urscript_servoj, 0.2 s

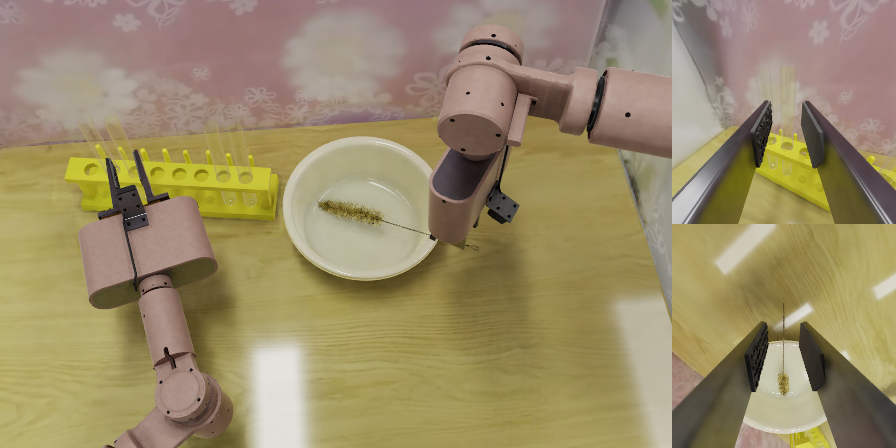R joints -1 93 -4 -66 -88 -91 15, 462 -151 139, -5 -7 -100, -81 58 0, 29. L joints -88 -93 141 -95 86 67 -82, 573 283 173, 96 26 -7, 26 -97 0, 28. Camera 66 49 951, 46 -4 -89, -8 -100 0
servoj([-0.0169, 1.6250, -0.0700, -1.1446, -1.5357, -1.5893, 0.2531]) # right
rq_move(166) # right
servoj([-1.5345, -1.6148, 2.4684, -1.6591, 1.5066, 1.1632, -1.4253]) # left
rq_move(168) # left

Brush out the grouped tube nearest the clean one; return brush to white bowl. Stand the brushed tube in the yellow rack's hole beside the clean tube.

servoj([0.0083, 1.6244, -0.0511, -1.1354, -1.5157, -1.6117, 0.2480]) # right
rq_move(163) # right
servoj([-1.5046, -1.6118, 2.5009, -1.6886, 1.5256, 1.1911, -1.4238]) # left
rq_move(174) # left
